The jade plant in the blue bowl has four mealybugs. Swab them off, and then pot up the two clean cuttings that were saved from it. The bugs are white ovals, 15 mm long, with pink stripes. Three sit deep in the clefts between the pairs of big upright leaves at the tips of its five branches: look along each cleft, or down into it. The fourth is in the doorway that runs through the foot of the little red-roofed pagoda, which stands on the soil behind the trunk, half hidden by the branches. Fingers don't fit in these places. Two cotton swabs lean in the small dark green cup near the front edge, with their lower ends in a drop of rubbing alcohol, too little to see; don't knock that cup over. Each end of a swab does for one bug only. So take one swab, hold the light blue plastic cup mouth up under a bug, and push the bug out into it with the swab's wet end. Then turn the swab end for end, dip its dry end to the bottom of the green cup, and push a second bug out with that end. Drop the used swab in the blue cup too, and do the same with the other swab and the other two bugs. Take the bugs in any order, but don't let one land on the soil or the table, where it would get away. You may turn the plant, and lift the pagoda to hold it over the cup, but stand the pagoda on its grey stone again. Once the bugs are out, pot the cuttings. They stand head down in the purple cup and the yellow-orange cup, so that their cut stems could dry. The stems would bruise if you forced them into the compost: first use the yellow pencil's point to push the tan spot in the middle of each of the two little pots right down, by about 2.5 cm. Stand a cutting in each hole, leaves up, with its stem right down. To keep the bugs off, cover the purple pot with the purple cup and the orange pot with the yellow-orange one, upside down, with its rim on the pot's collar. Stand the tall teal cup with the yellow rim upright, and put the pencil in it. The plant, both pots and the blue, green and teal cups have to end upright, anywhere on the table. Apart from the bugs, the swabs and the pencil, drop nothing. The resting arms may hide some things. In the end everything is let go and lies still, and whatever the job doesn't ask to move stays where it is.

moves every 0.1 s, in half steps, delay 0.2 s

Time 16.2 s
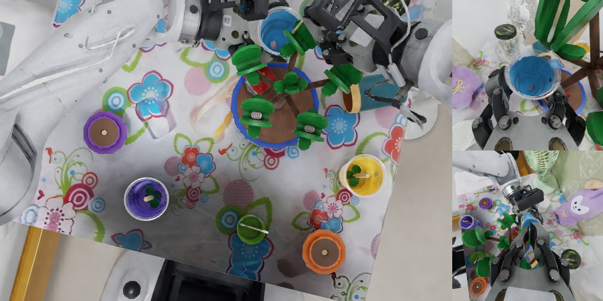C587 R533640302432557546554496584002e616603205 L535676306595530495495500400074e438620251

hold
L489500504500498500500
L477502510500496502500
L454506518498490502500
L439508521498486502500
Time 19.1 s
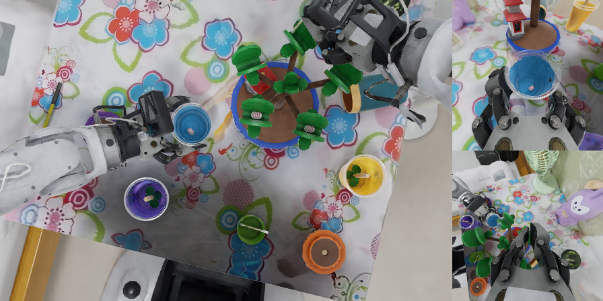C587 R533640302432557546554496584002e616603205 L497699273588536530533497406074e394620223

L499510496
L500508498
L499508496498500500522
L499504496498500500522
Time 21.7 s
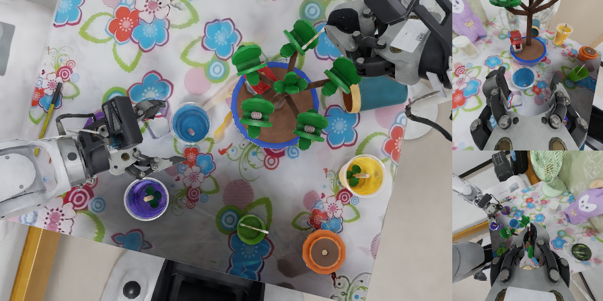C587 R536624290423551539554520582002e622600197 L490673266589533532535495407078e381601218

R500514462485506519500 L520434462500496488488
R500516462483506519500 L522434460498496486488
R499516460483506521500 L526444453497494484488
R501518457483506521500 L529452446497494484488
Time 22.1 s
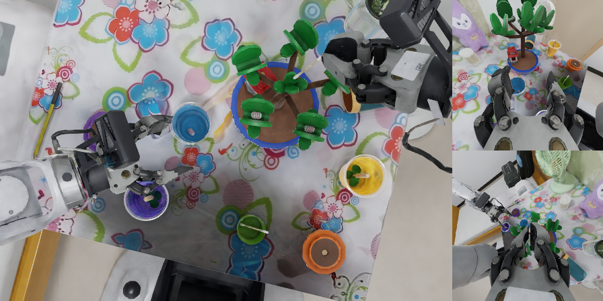C587 R536626284418545536553534577002e625603192 L493662260590527534537492408063e379596216

R502518461483506517500 L529462444495494485488
R501520459483506519500 L529484442497492484488
R500520453482508523500 L534504435497490482488
R501520459483506517500 L529512442493494485488e510558478
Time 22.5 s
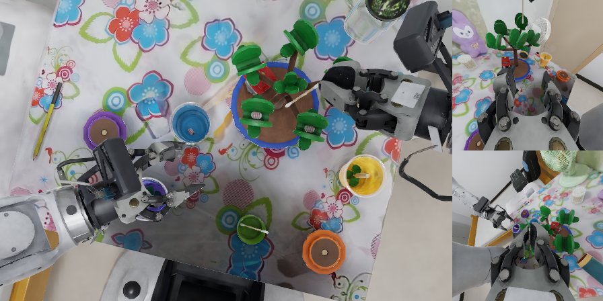C587 R536629276413535535549552570002e627605184 L499653250590516540542487410045e379597214

R501520457483504519500 L526528451494494487488e514564473
R498518452480506524500e506514454 L521544458496490487488
R500520462485506517500 L517536467496494490488
R499518460483506519500 L510524478497496496492
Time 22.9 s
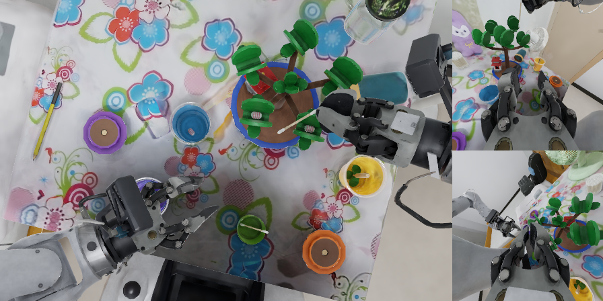C587 R535633267410526534543568560002e629606177 L504658240589508545546480413028e381607210

R498518450478506526500 L508516486499496496500
R498528440474508527500 L506512487
R498528440474508527500 L503506495
R495534446474506527500
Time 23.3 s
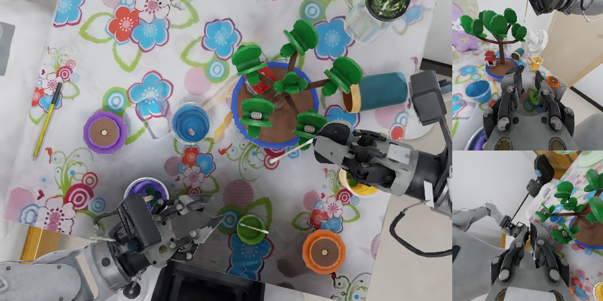C587 R535637258408516536533581548002e630608169 L506662236588506547547477415021e384614208

R490542455472506527500
R481554469472504527500
R474564480470502525500
R470564489471502523500
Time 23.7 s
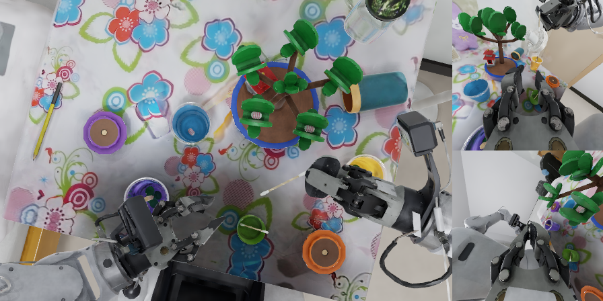C587 R533643250407506537519592534002e630609165 L506662236588506547547477415021e384615208

R470556491475500518500
R475548494480500516500
R481536497486500513500e478538504
R485530496488500510500e482532501
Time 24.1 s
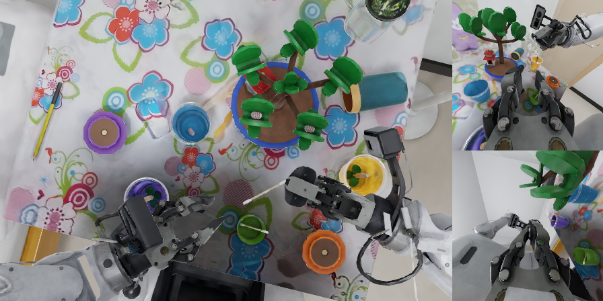C587 R528656248408498538504599515002e626618167 L506662236588506547547477415021e384615208

R488524500490502510500
R490520500491502508500
R489516498493500505500
R493510497495500505500
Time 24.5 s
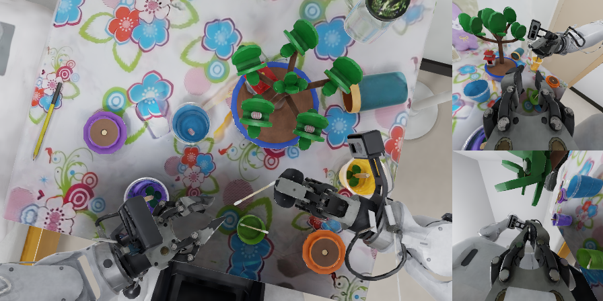C587 R526661247408495539498600507002e623623168 L506662236588506547547477415021e384615208

R494510499495500505500
R494512499495500505500
R492514499495500505500
R494510499
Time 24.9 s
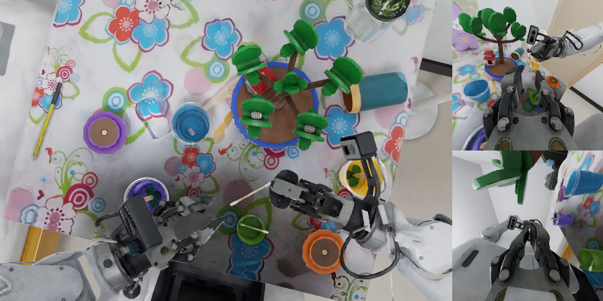C587 R524663247408494539495600504002e622625169 L506662236588506547547477415021e384615208

R498504500
hold
hold
hold
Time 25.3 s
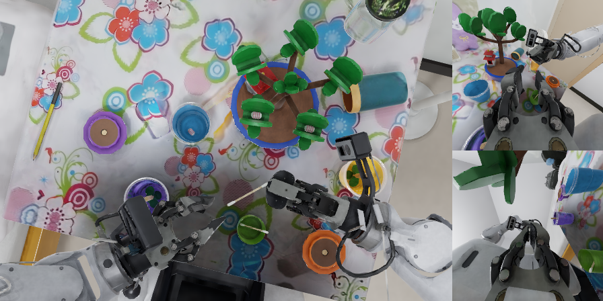C587 R524664247408493539493600502002e621626169 L506662236588506547547477415021e384615208

hold
L502500502
L507502505
L515502508
L520502511
L516500509
L512502510
L512504508
